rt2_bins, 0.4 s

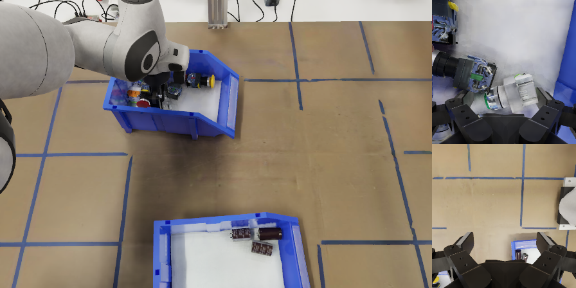R 325 -375 385, -3 0 -100, -100 0 3, 85. L 613 150 42, -12 0 -99, -99 3 12, 84. Camera 155 -1 794, 40 0 -92, -1 -100 0

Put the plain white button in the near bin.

0 128 128 128 128 128 128 0 128 128 128 128 128 128 2
